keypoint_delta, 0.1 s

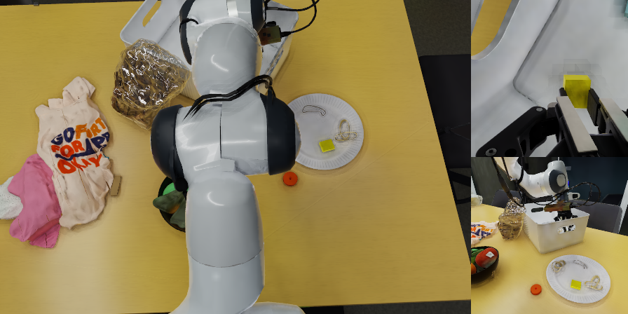R 55 962 748, 21 97 8, -97 22 -6, 25. Camera 1014, 0 92 40, 100 0 0

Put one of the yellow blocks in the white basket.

R502511502471505505520494507
